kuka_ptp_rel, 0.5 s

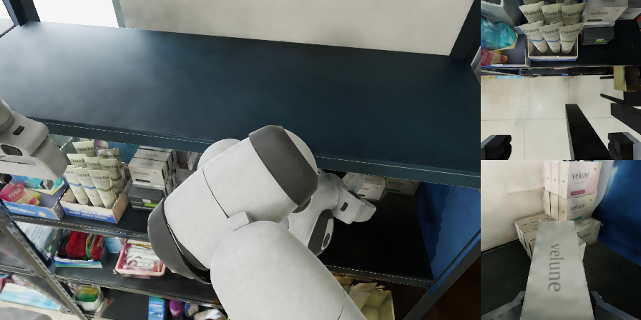R joints 61 51 -42 -135 52 205 66, 566 -275 115, 64 -48 -59, -60 -80 0, 29. L joints 9 -40 11 -160 8 121 59, 305 388 311, 2 -1 -100, 0 -100 1, 77. Camera -72 -110 837, 69 12 -71, 18 -98 0

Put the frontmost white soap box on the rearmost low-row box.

R: PTP_REL {A1 0.62, A2 0.34, A3 -0.60, A4 -0.11, A5 -0.11, A6 -0.57, A7 0.80}
R: GRIP(22.7)
